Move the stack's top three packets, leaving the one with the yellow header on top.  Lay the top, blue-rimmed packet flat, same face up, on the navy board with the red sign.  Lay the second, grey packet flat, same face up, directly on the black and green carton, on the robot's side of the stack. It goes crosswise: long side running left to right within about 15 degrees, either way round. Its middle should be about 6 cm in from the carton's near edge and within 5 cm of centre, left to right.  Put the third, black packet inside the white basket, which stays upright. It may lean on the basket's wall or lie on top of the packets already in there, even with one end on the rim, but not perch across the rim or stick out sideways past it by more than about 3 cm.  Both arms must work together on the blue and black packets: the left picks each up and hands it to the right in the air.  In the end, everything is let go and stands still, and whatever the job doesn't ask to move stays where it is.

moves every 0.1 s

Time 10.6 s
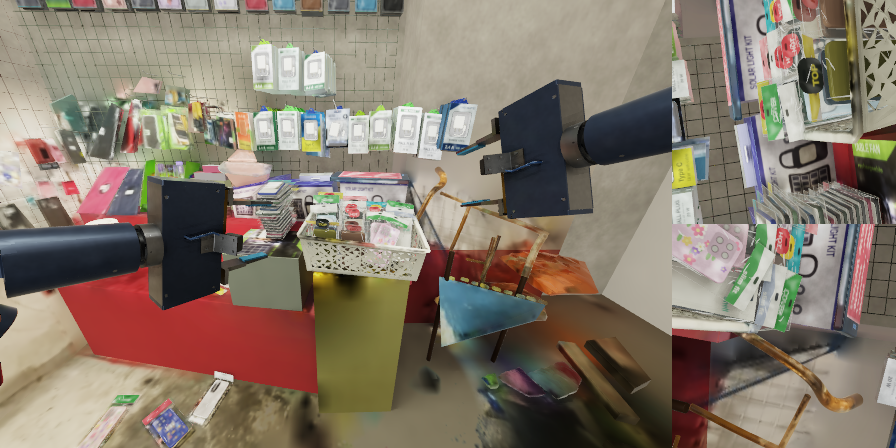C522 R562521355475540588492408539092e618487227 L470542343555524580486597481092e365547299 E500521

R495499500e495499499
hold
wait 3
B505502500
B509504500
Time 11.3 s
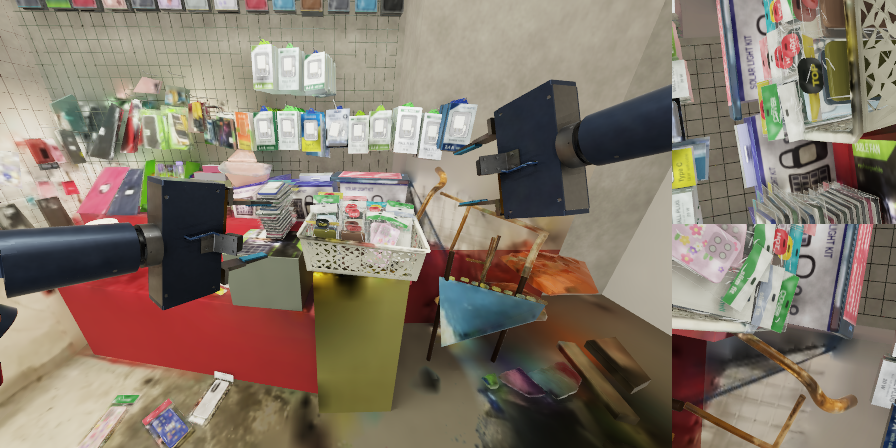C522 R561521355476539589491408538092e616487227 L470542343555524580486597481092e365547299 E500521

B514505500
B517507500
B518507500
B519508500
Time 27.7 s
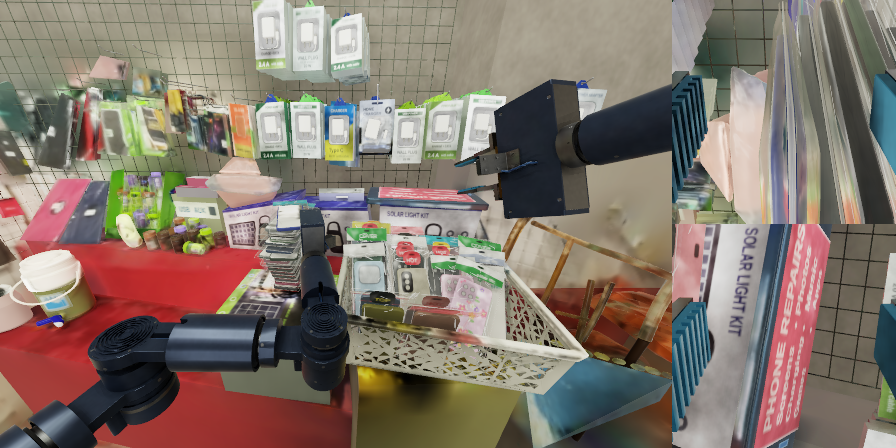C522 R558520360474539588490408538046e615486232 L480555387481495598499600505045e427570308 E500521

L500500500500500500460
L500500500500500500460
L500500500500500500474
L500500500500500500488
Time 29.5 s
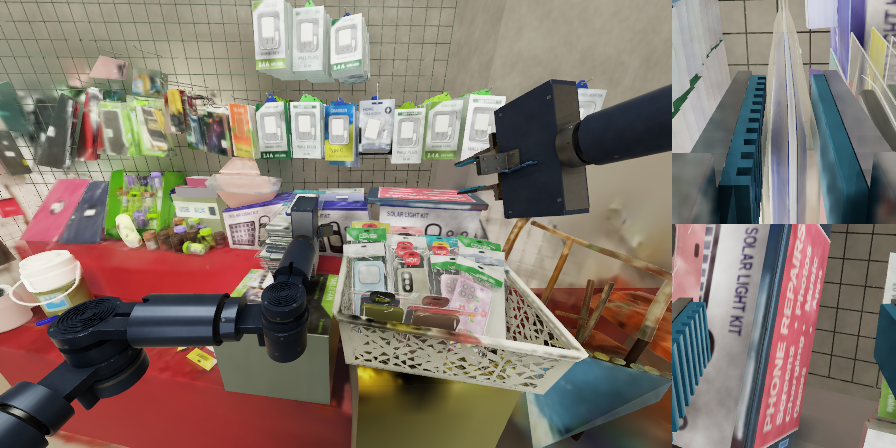C522 R558520360474539588490408538046e615486232 L485549395508494599498600506013e410564312 E500521

L502487507500517502490e457484503
L501487501500517502490e455483499
L501488494499518502490e453483496
L498488488499519501490e451483492
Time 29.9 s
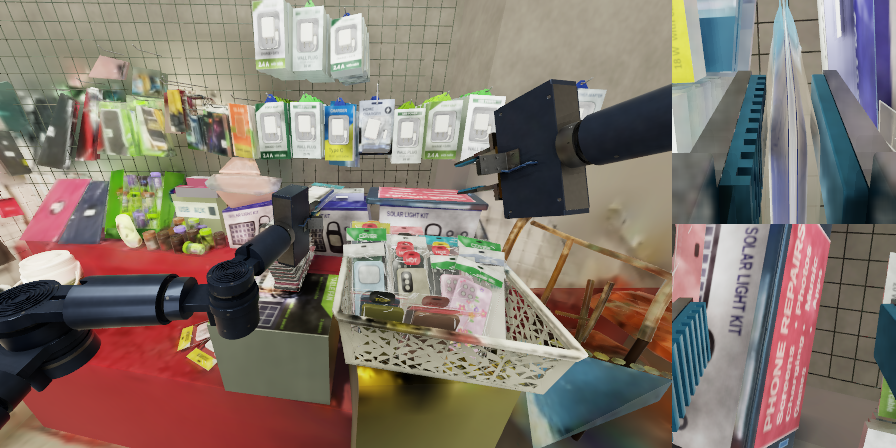C522 R558520360474539588490408538046e615486232 L486544394536495593496600507013e390557311 E500521

L496489480499519501490e450484488
L496490472498519502490e452486485
L495491466498519501490e454487482
L494491460498519500490e456489479
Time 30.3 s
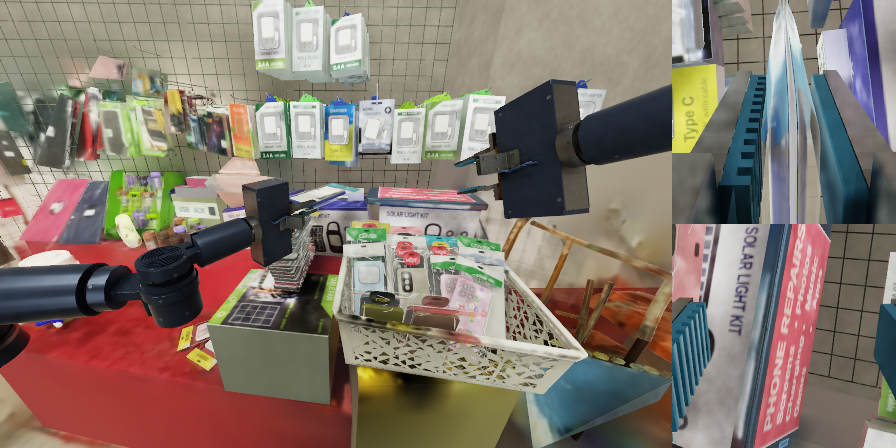C522 R558520360474539588490408538045e615486232 L486540383559498580496600505013e371551306 E500521

L493492456498518500490e459491477
L493492453498517499490e463493476
L491492452498516499490e466495475
L492493453498514499490e470497476
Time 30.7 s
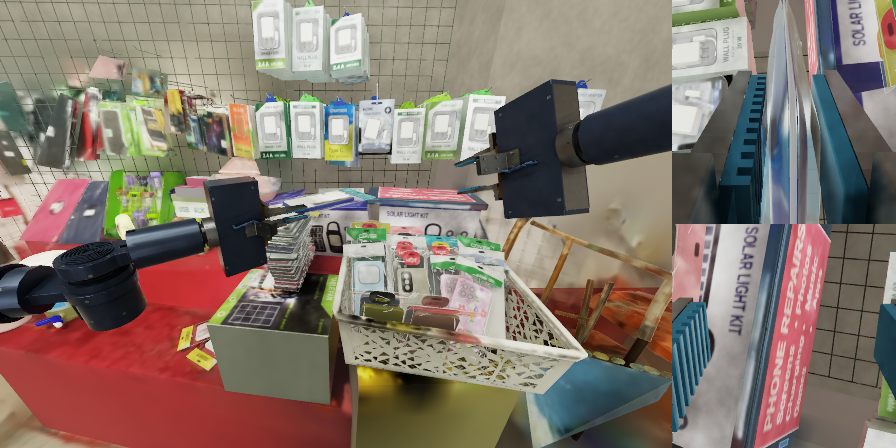C522 R558520360474539588490408538045e615486232 L483537362579500562498600503013e355548296 E500521

L492494456498513499490e475499478
L493495461499511499490e479500480
L494496468499508499490e484500484
L495497477500506500490e489501488
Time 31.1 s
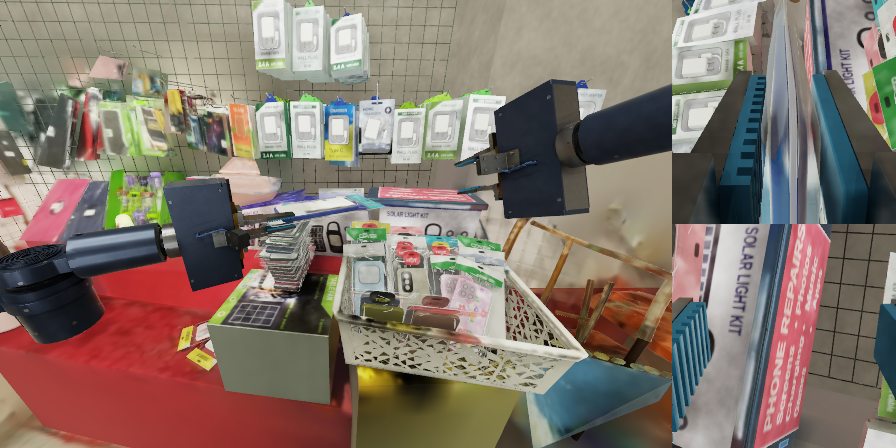C522 R558520360474539588490408538045e615486232 L480535344588500547499600501013e345548287 E500521

L497498487500504499490e493501493
L499499495e498500497
hold
hold
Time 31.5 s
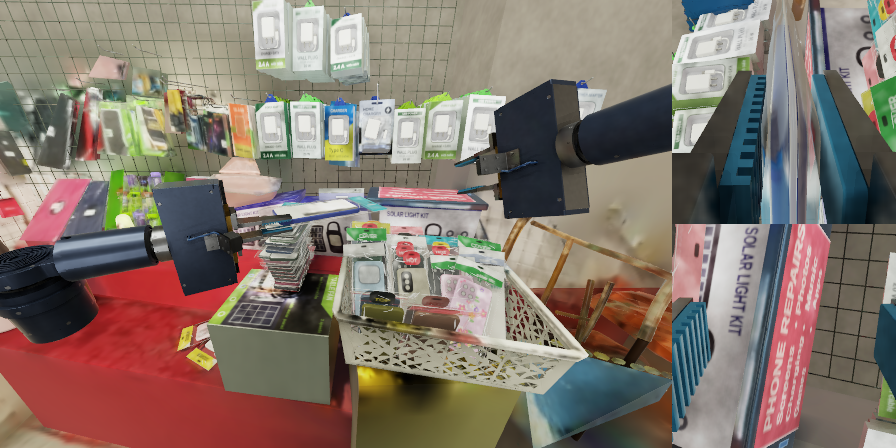C522 R558520360474539588490408538045e615486232 L479535341590500544500600500013e344548286 E500521

hold
hold
R498501500e500500501
R490503502501498500500e498500504
R481504504503495500500e495499507
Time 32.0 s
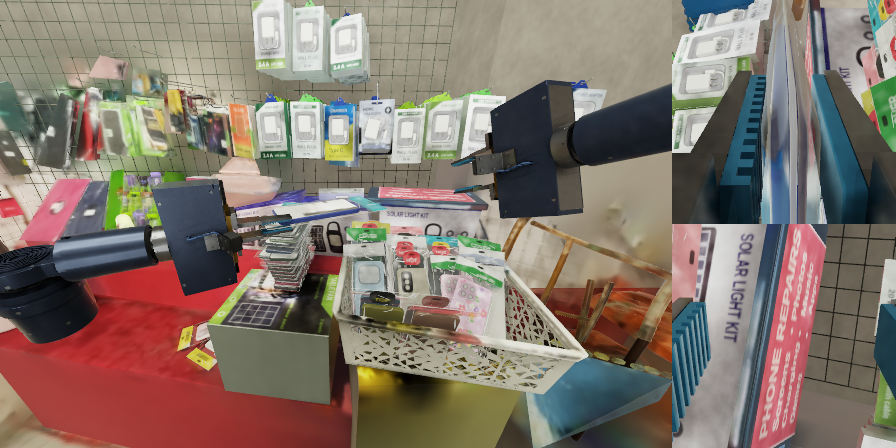C522 R555520360473538589490407536045e614486233 L479535341590500544500600500013e344548286 E500521

R473506505505493501500e493499510
R465510504506492501500e491499514
R460511503506491501500e488499516
R457512501507490502500e487500518
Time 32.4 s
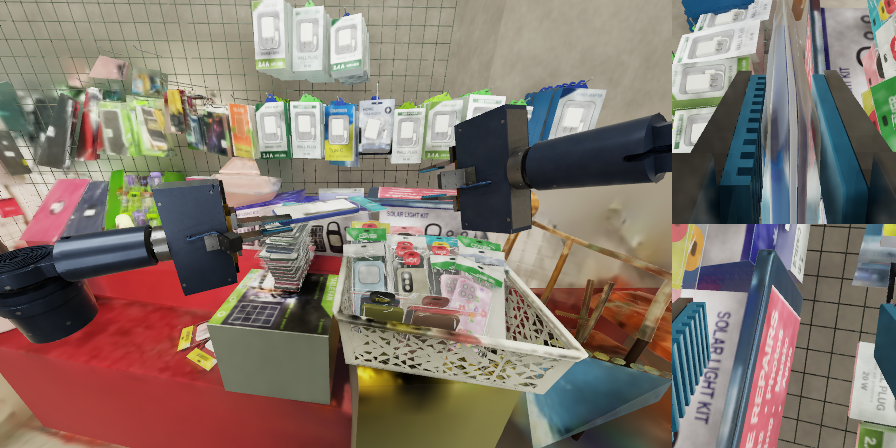C522 R539524362461529587487404526045e610485239 L479535341590500544500600500013e344548286 E500521

R456513498507490504500e486500519
R455514494507490503500e485501520
R456514490507490503500e485502520
R460512488506491506500e485503520
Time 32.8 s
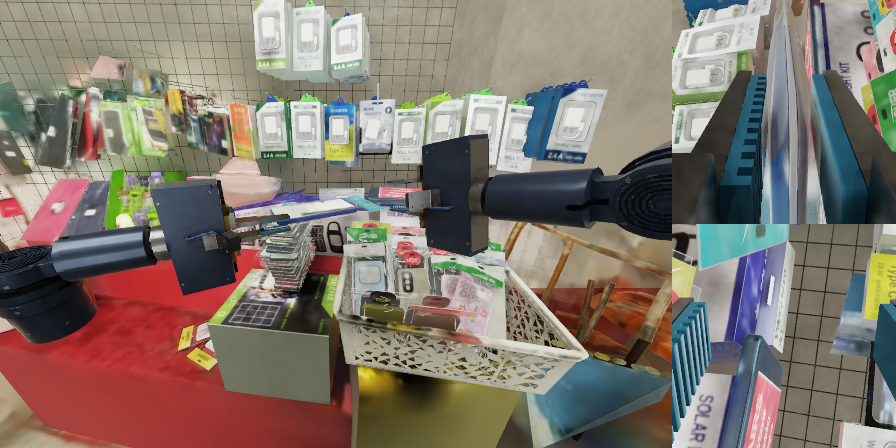C522 R523528360449518584489402515045e606485246 L478535342589500545500600500012e343548285 E500521

R500500500500500500500 L500501503 B500500500
R500500500500500500500 L500501503
R482500493504496504500
R492503497
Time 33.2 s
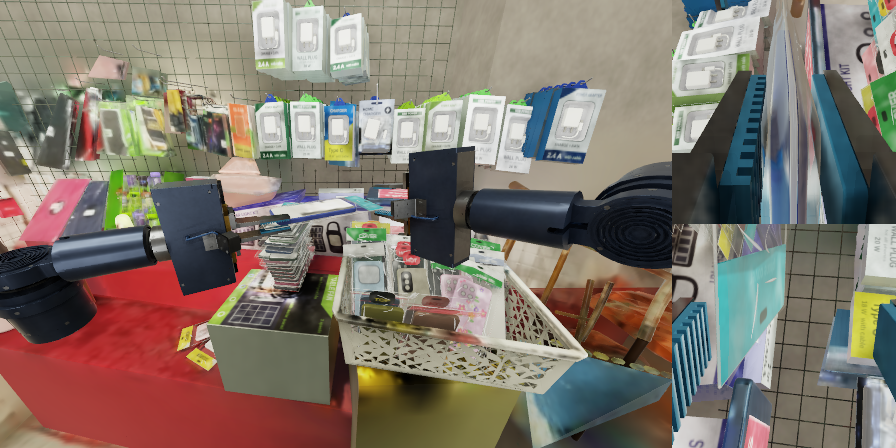C522 R519530359446516583490401512045e603486248 L479535341590500544500600500013e343548285 E500521

hold
hold
hold
L501499502500499500490e501498501
L503497506501496500490e505499506
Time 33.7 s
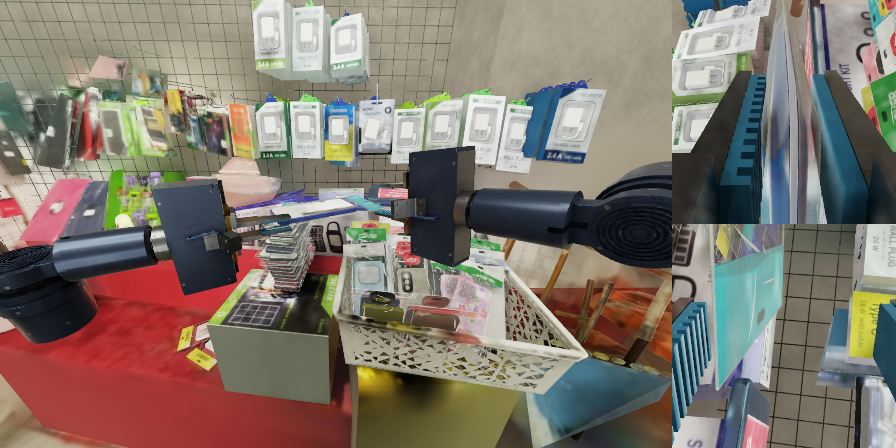C522 R519530359446516583490401512045e603486248 L479534342589499546500600501013e344548286 E500521

L505495509501493499490e510502511
L506496511500491498490e513504515
L506499512500490499490e516505517
L504502511500490500490e517506517
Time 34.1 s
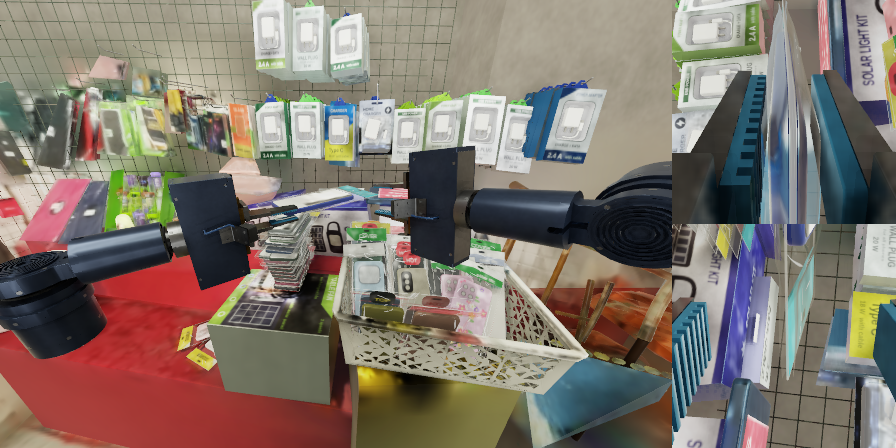C522 R519530359446516583490401512045e603486248 L481533348581497558501600502013e350549292 E500521

L502505509499491501490e516507515
L501505507498493501490e513506512
L501504504498496501490e508503507
L500502501e503501503
